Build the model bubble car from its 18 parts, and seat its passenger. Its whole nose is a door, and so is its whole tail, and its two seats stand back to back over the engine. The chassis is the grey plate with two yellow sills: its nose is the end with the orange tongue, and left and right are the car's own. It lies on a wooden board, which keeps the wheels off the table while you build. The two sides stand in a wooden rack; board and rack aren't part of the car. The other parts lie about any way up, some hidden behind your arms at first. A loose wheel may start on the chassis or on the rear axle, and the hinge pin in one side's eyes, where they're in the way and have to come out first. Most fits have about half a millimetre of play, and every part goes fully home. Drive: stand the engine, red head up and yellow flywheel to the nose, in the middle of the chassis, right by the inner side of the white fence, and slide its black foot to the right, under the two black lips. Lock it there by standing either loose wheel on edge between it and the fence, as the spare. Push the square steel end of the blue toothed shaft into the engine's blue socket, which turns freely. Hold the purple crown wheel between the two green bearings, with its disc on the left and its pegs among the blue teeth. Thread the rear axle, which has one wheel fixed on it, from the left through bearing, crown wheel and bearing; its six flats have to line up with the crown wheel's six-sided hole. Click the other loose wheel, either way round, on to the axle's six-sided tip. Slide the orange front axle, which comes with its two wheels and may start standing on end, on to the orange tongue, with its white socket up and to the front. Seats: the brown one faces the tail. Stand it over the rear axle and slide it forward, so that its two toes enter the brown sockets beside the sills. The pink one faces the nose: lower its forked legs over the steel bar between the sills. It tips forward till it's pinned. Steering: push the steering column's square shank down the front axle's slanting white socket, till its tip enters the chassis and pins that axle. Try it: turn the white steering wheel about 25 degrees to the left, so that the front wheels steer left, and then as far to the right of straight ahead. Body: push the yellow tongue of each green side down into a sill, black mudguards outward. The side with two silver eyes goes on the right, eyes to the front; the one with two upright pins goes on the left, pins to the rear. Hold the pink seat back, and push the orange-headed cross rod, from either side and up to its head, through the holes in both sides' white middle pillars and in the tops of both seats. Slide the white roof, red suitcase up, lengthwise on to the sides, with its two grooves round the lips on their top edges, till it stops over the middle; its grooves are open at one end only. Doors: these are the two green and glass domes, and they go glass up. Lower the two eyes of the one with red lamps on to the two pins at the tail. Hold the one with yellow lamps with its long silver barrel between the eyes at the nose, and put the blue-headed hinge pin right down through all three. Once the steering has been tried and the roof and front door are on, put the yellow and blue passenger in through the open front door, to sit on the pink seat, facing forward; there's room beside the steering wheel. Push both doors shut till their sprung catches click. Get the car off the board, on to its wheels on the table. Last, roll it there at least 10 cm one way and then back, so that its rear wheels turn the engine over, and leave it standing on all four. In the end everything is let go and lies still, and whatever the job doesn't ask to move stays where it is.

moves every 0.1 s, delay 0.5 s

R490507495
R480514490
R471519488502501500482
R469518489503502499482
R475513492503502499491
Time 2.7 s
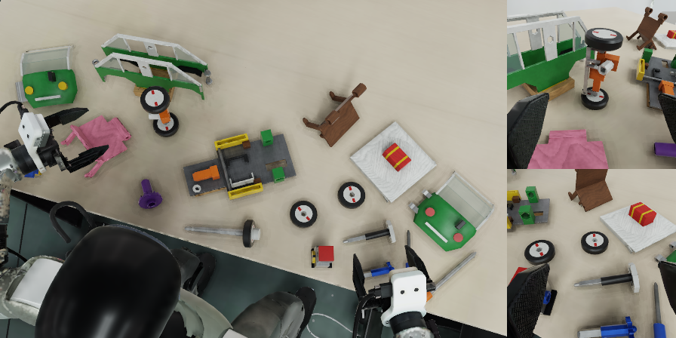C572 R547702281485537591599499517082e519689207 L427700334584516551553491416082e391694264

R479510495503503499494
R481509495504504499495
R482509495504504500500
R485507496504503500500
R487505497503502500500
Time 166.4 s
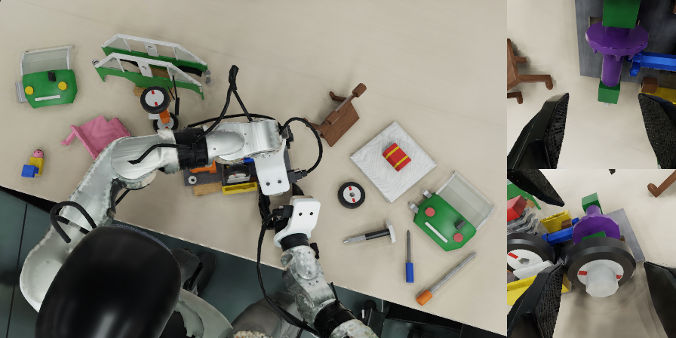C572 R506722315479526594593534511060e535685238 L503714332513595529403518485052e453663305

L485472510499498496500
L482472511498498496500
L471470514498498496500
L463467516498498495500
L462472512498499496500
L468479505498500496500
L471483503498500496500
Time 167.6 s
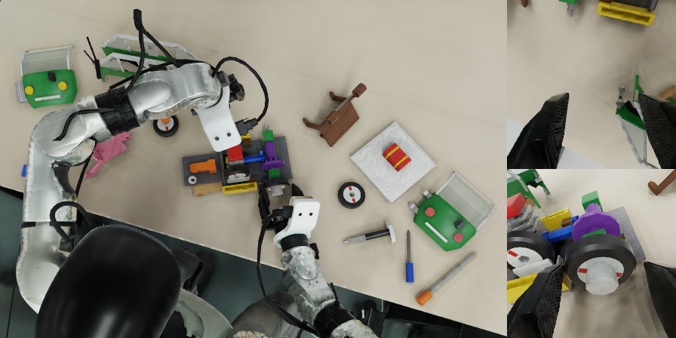C572 R506722315479527594593535511060e535685238 L481694344520593530407528474052e431653310

L479495492498500497500
L473495490498499496500
L465492489498498495500
L481496490498500497500
L484498484498501497500
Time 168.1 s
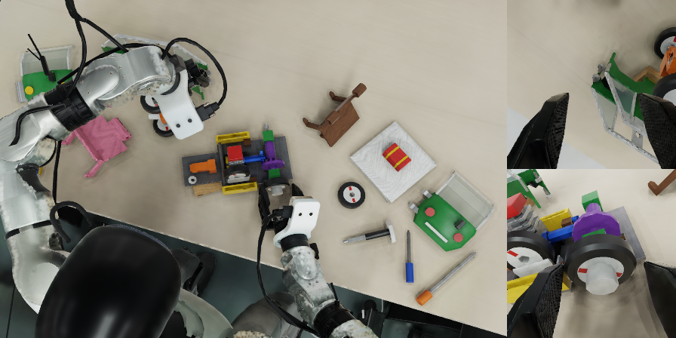C572 R506722315479527594593535511060e535685238 L466687346524592530410533470052e416651307

L478499480498499496500
L474498478498498495500
L482500474497499495500
L488502472497499495500
L491504473497499496500
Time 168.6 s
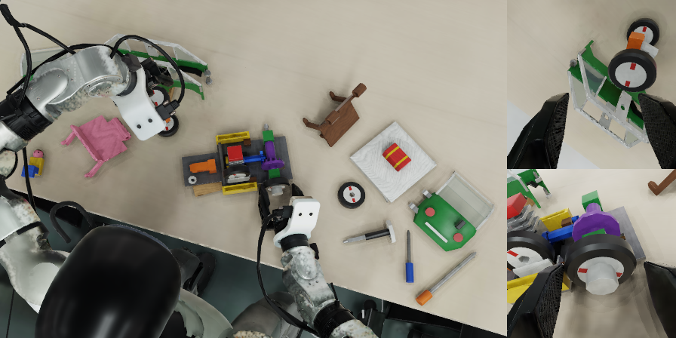C572 R506722315479527594593535511060e535685238 L455685344527592530413536466052e405650302

L494504478498499496500
L497506482498499497500
L499507484498499497500
L501508486497499498500
L500508489497499498500
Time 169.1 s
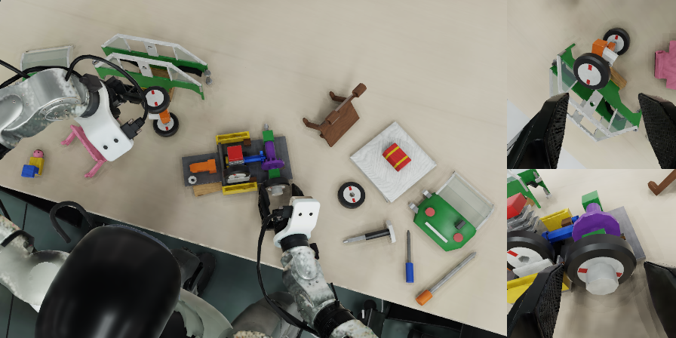C572 R506722315479527594593535511060e535685238 L444683334531590530418542461052e395650292

L500508490497499499500
L499508490497499499500
L499508490497499499500
L499508491497499499500
L500507494
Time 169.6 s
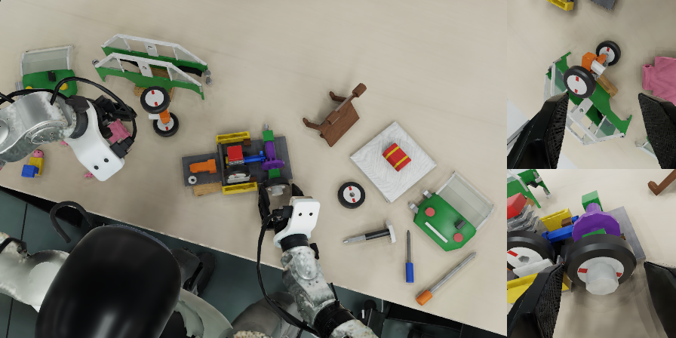C572 R506722315479527594593535511060e535685238 L442684328535589530421546459052e390649285

L500506496
L500505498
L500505498
L499505498
L499505498
